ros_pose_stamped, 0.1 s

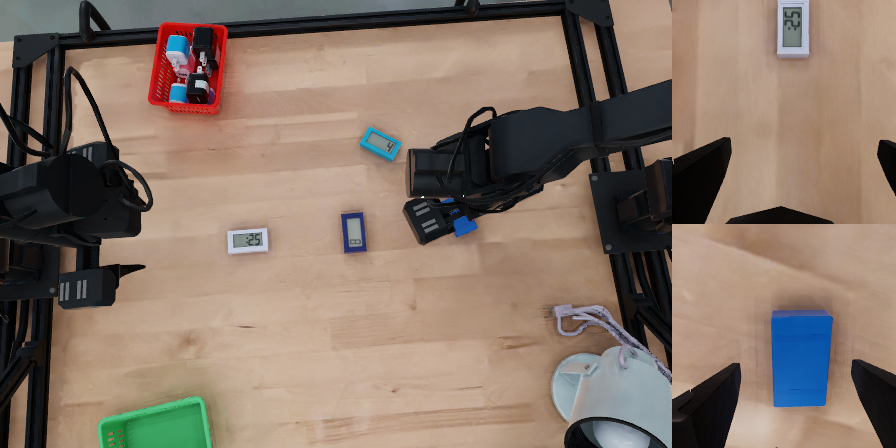R 24 -199 33, -1 -1 -100, 34 -94 1, 60. L 4 247 132, 0 -36 -93, -100 0 0, 78. Camera -129 1 722, 21 -2 -98, -8 -100 0
right_pose: {position: {x: 0.0235, y: -0.1986, z: 0.0329}, orientation: {x: 0.985, y: 0.172, z: -0.004, w: 0.004}}
right_gripper: {position: 0.0600}
left_pose: {position: {x: 0.0039, y: 0.2474, z: 0.1324}, orientation: {x: 0.694, y: -0.696, z: 0.130, w: 0.132}}
left_gripper: {position: 0.0779}

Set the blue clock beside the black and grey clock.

right_pose: {position: {x: 0.0233, y: -0.1997, z: 0.0179}, orientation: {x: 0.985, y: 0.170, z: -0.006, w: 0.015}}
right_gripper: {position: 0.0587}
left_pose: {position: {x: 0.0040, y: 0.2475, z: 0.1323}, orientation: {x: 0.693, y: -0.697, z: 0.129, w: 0.133}}
left_gripper: {position: 0.0789}
